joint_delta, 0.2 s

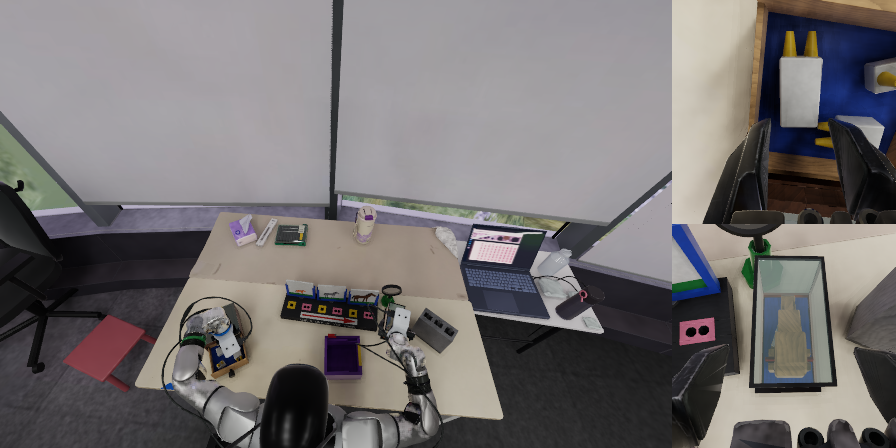R joints -22 -61 -7 -13 99 61 -53, 329 -268 100, 70 -14 -70, -19 -98 0, 80. L joints -47 72 -43 38 9 -67 -79, 227 292 42, -13 -11 -98, -64 77 0, 36. Camera -56 -62 1019, 67 3 -74, 8 -100 3

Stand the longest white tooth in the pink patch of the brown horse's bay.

R500500500500500500500501 L505493501504515498514499
